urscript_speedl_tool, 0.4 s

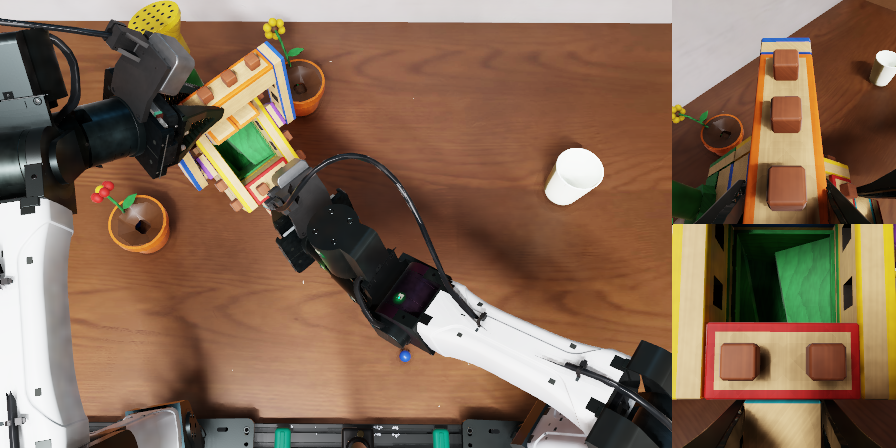R -70 684 283, -59 40 70, 75 -3 66, 32. L -144 536 331, 68 49 55, 65 -4 -76, 31. Camera 901, 0 94 34, 100 0 0

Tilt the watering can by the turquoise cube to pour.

speedl(in_tool([0.003, 0.000, -0.001, 0.00, -0.01, 0.00]), a=5) # right
rq_move(169) # right
speedl(in_tool([-0.001, 0.001, 0.001, 0.01, 0.00, 0.00]), a=5) # left
rq_move(255) # left
